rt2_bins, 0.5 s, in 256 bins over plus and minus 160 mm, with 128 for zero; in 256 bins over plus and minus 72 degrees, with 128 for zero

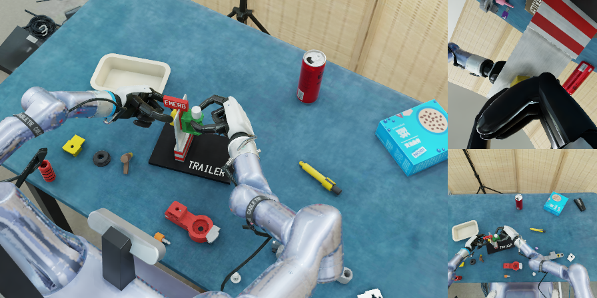R 452 153 153, -27 96 -1, 96 27 -4, 31, tips -23 93 114, -43 117 139, -31 76 72, -48 78 65, -63 79 55. L 436 207 133, 33 -94 -3, 79 30 -53, 35, tips 11 93 116, 31 121 140, 28 79 84, 44 75 72, 59 76 62. Camera -125 -304 1135, 46 31 -83, 55 -83 0

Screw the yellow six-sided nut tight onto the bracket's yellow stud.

0 129 127 128 128 128 128 255 128 128 128 128 128 128 128 128 128 128 128 128 128 128 128 127 127 128 144 80 125 219 128 128 128 128 128 128 128 128 128 128 128 128 128 128 128
